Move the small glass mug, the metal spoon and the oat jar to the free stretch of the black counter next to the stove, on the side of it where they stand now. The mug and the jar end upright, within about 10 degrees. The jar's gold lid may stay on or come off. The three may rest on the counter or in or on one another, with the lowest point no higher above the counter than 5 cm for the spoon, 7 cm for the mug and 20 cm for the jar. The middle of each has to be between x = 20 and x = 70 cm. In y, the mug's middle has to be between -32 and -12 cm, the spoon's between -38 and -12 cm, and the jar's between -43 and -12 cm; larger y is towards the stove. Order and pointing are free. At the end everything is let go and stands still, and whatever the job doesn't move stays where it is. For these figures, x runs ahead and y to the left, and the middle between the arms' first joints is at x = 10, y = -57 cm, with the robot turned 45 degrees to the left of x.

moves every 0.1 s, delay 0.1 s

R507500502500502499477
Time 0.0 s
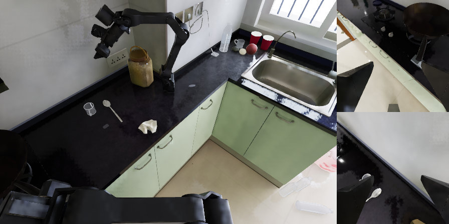C549 R406632454426568496496501600087 L417631262425567498497499600087

R513499504500504498477
R528499508500508497491
R541499511500511495511
R553498515501514494500
R558499517501516493500
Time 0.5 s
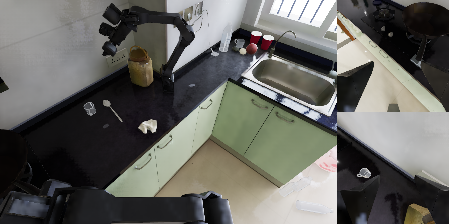C549 R422631458432572507510500599063 L417631262425567498497499600086

R560499518501517493500
R560498517501517493500
R554498515500515494500
R547498514501513494500
R533498510500509496500
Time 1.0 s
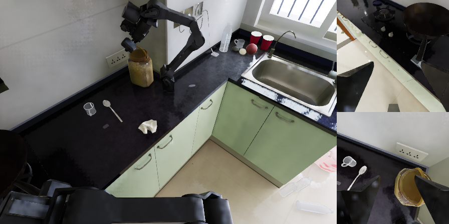C549 R450630466445580526536495593063 L417631262425567498497499600086

R521498506500506498500
R509499503
R503499501
hold
hold
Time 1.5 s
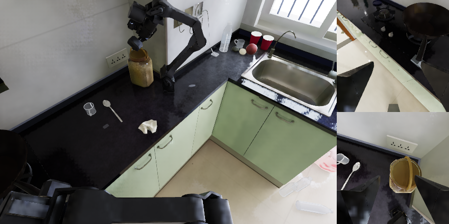C549 R455630468448581529541493591063 L417631262425567498497499600086

hold
R501501504503500498493
R502502508505501495493
R501505515508501492482
R501508519509501491491
R497512516507501494493
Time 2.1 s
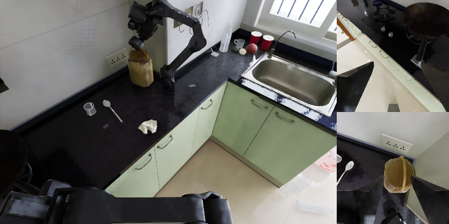C549 R456630472453581536541485590041 L417631262425567498497499600086

R493514512504501497509
R492516509
R491517509
R491516508
R491514508
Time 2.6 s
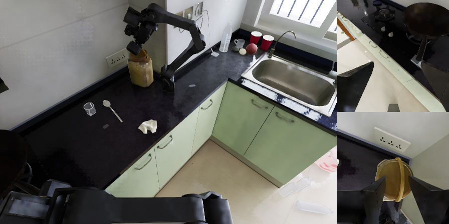C549 R452639478459582540541478588040 L417631262425567498497499600086

R494511506500500500460
R496508503500500500460
R498503501500500500474
hold
hold
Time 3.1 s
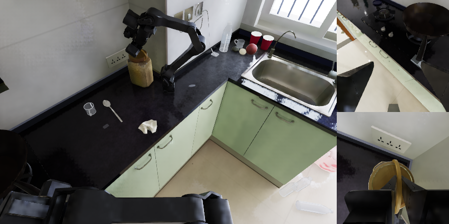C549 R450642480458581541542477588004 L417631262425567498497499600086

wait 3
R500498500
R500494500
R500488500
R500481501
R500476501
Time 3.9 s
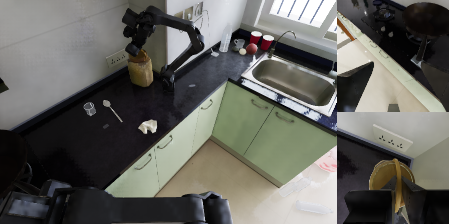C549 R450641479460583538540478589004 L417631262425567498497499600086

R499476501
R499482501
R500486502
R500492502
R500495502
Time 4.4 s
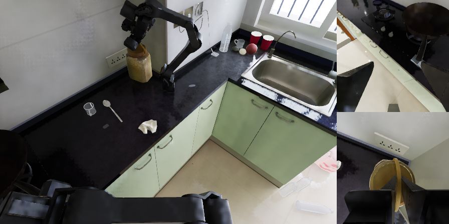C549 R450633479460583538540478589004 L417631262425567498497499600086

R500497502
R499496501
R500497501
R500497501
R500497501
R500498501
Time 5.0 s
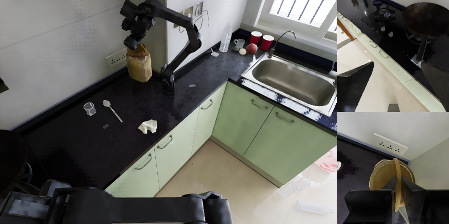C549 R450632479460583539540478589004 L417631262425567498497499600086

hold
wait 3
R500500496500497500497
R499500492500494500497
R497500483500488500497
R496500475500483500497
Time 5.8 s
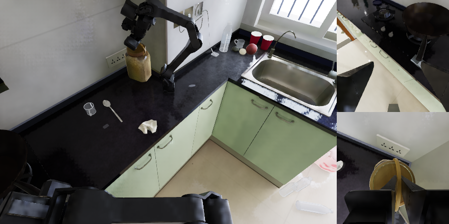C549 R449632476456582536533478592004 L417631262425567498497499600086

R495499463500475500497
R494499455500470500497
R493499445499467500497
R492499438499465500497
R492498434500465500497
